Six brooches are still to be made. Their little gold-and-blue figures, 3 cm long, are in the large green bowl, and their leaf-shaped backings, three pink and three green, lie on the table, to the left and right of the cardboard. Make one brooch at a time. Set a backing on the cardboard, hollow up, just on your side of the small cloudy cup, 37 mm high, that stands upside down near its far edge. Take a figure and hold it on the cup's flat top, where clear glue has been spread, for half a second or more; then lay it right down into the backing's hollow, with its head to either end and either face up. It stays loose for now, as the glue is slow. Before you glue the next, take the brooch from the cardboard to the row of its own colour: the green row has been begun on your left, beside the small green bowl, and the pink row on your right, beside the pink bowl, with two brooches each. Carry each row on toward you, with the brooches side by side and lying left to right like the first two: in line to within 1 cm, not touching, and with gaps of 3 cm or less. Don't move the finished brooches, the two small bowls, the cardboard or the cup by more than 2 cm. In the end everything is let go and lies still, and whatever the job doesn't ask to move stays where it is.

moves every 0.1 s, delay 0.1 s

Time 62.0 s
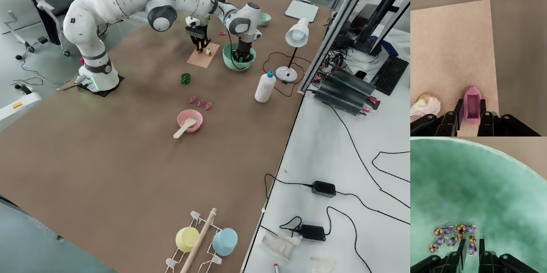C555 R567714541500600501597500476021e455616506 L505715576500600500410500544025e513572666

R499499498 L501497502
R499499498 L500497503
L500497503
L500497502
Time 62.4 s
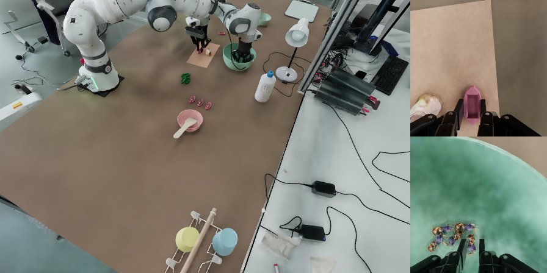C555 R567714541500600500597500476021e455616505 L505715576500600500410500544025e513572666

L500497502
L500497502
L500497502
L500497502
L500498502
L499499502
L499500502
L499501502
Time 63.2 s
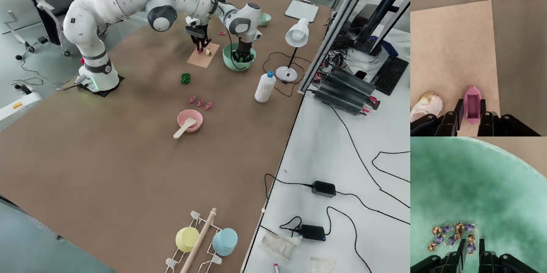C555 R567714540500600500597500476021e455616506 L506714576500600501410500544025e513572666

L499501502
L499501502
L499501502
hold
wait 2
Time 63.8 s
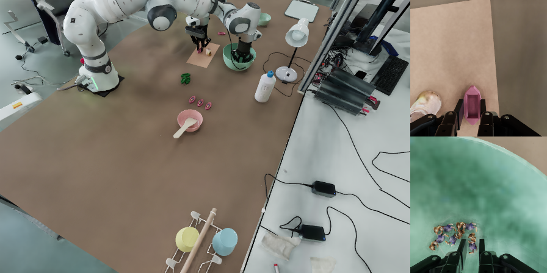C555 R566714540500600500597500476021e455615506 L505715577500600501410500544025e513572666

hold
hold
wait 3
R502500500500501500479 L499500499499500500514
R501500500500501500479 L499500499499500500512
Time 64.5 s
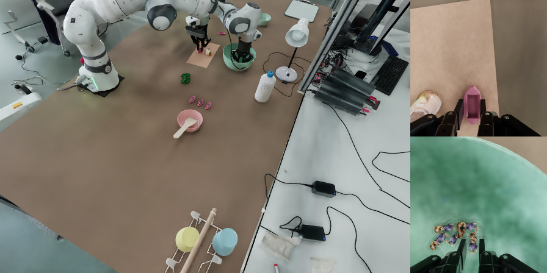C555 R566714540500600500597500476020e455615506 L505714577500600501410500544025e513572666

R501500500500500500481 L500500499499500500512
R501500501500500500489 L500500500500500500507
R501500501500500500489 L501487501
R501500501500500500489 L502475503
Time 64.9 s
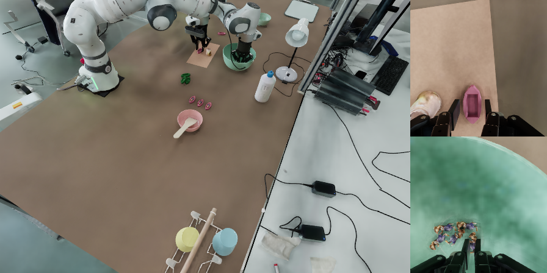C555 R566714540500600500597500476011e455615505 L505714577500600500410500544037e513571667

L510473515500507500500
L518475529501513501500
L519484531502513501500
R501489501 L523491537502515501500
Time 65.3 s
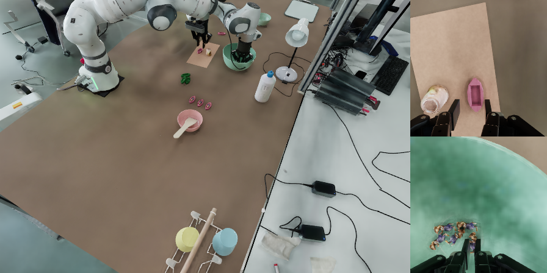C555 R566714540500600500597500476011e455615505 L507708579501600499413502550037e513567671

R501478501 L524496539502518502500
R500476501 L518498531501517502500
R493467503500502501490 L518498530500517502500
R487460505500503502490 L517498528499517502500
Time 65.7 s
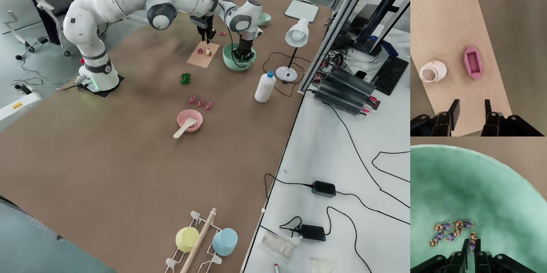C555 R568710541501600500597499476011e455613505 L515707589501600501423501563037e515563678

R481457507500504502490 L518497529499517502500
R474455509499505503490 L519497530500518501500
R468455510499505503490 L521496531500518501500
R465456510499505503490 L521495530499518501500
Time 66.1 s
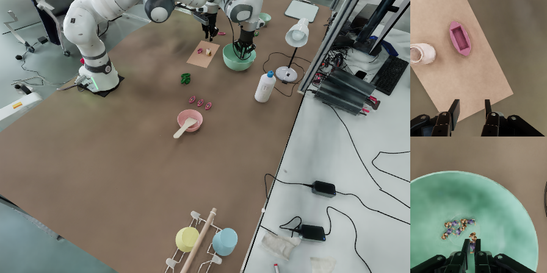C555 R567697543502600501596498474011e453605505 L520707598501600501434500575037e517560683

R457469513499506503490 L521495530499518501500
R449482516498506503490 L521495530499519501500
R444492519498506503490 L520495530499518501500
R443499521499506502490 L520495529499518501500
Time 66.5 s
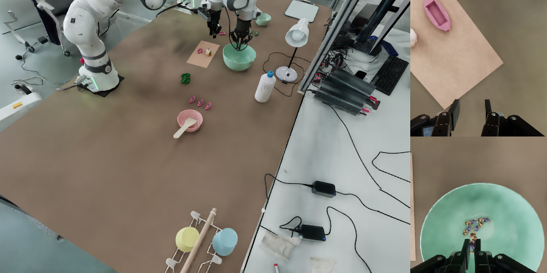C555 R559687548501600501595500470011e448593505 L527707607501600501449500586037e518557688

R444502522499506501490 L520495529499518501500
R444502521499506500490 L520495529499518501500
R458501513499505500490 L514495520499513501500
R458500513500505500490 L514495520499513500500
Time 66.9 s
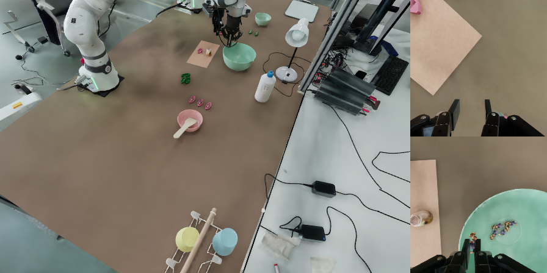C555 R545688556499600500594501465011e442583506 L533707616500600501465499594037e518555693

R457499515500505500490 L515495520499515500500
R453500519500505499490 L518495524499517501500
R462499514500504499490 L515495518499513501500
R461504515500504499490 L516494518499512500500
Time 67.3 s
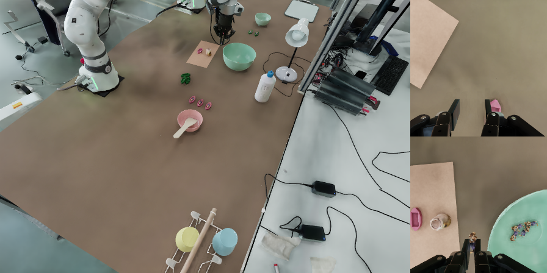C555 R535689561499600500593501462011e438577507 L537706623500600501478499598037e517553697

R460509515500505499490 L515494517499512500500
R458513517500505499490 L515494518499513500500
R466510513500504499490 L512495513498510500500
R473514509 L510496509498508500500
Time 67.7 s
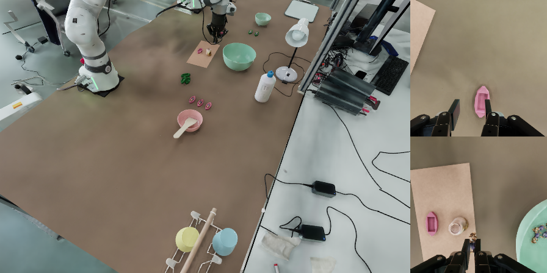C555 R526692566499600500591501459011e435574509 L542706629500600502490499599037e517552700

R481515504 L508497506498506500500
R485517502 L506498504499505500500
R488517502 L506498502499505500500
R490516503 L506498501499504500500
